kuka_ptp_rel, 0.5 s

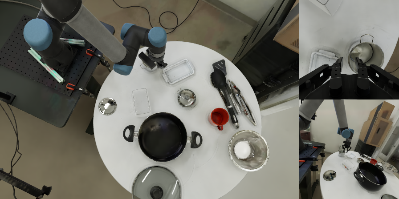R joints -174 -61 124 -153 -90 118, 466 187 88, 0 0 -100, -93 37 0, 32. Camera 624 -240 1179, -10 21 -97, 91 41 0

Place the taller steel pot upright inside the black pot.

PTP_REL {A1 0.00, A2 2.92, A3 0.19, A4 -3.12, A5 0.00, A6 0.01}
GRIP(31.9)
